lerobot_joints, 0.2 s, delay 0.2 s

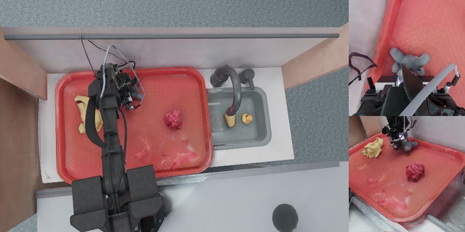R joints 11 17 24 -12 48 86, 315 32 101, 8 -15 -99, -92 -39 -1, 21. Camera 153 2 760, 14 -16 -98, -1 -99 16
{"j1.pos": 10.7, "j2.pos": 17.4, "j3.pos": 23.7, "j4.pos": -12.4, "j5.pos": 48.0, "j6.pos": 85.7, "grip.pos": 45}

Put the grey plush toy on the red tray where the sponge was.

{"j1.pos": 11.6, "j2.pos": 17.8, "j3.pos": 23.4, "j4.pos": -12.9, "j5.pos": 48.3, "j6.pos": 85.7, "grip.pos": 39}
